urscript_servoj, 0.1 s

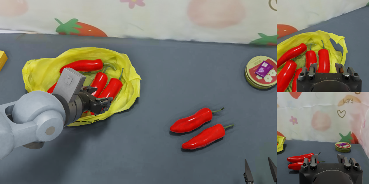R joints -124 79 35 133 8 7 -3, 303 -217 129, 96 12 -26, 13 -99 1, 54. L joints -34 -25 92 -118 -100 22 -26, 480 171 84, 51 -29 -81, -50 -87 0, 51. Camera 122 59 934, 40 2 -92, 5 -100 0
servoj([-2.1586, 1.3832, 0.6051, 2.3286, 0.1422, 0.1191, -0.0454]) # right
rq_move(123) # right
servoj([-0.5972, -0.4412, 1.6136, -2.0540, -1.7390, 0.3898, -0.4494]) # left
rq_move(130) # left

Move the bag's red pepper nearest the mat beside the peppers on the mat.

rq_move(122) # right
servoj([-0.5438, -0.4786, 1.6198, -2.0222, -1.7542, 0.3192, -0.4966]) # left
